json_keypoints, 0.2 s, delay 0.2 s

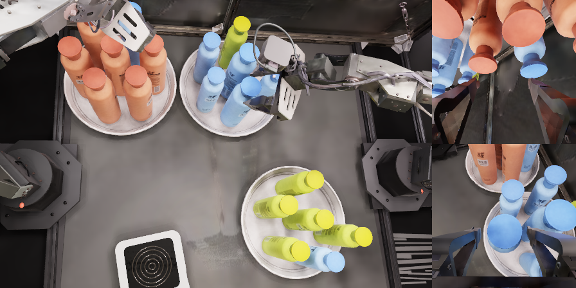R 167 -9 208, 20 61 -77, 95 -30 1, 65. L 274 230 260, 40 -40 -83, 71 70 1, 65. Camera -109 192 846, 23 -18 -96, -5 -98 17
{"right": {"points": [143.2, -82.1, 299.9, 126.2, 3.7, 207.5, 207.2, -21.7, 208.0]}, "left": {"points": [225.9, 277.8, 358.8, 303.9, 259.6, 259.9, 243.5, 200.3, 259.4]}}

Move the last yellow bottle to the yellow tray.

{"right": {"points": [143.0, -92.9, 334.4, 123.5, -6.9, 242.3, 206.3, -30.2, 243.1]}, "left": {"points": [225.9, 277.9, 358.7, 304.2, 260.0, 259.8, 243.2, 199.9, 259.4]}}
